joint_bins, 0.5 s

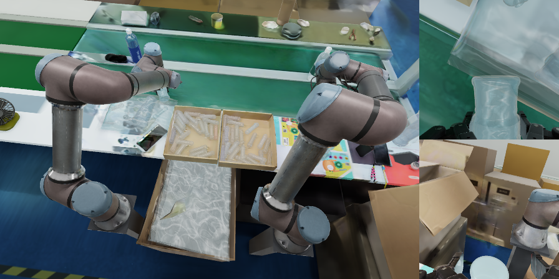R joints 70 -65 85 -50 -117 -25, 373 -508 218, -88 -16 -45, -26 95 17, 87. L joints 73 -52 88 -129 -88 -43, 702 322 15, 6 2 -100, -45 89 -1, 60. Camera -171 -30 1003, 51 3 -86, 11 -99 2

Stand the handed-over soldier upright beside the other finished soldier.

128 128 128 128 128 128 254 146 127 116 142 77 112 60
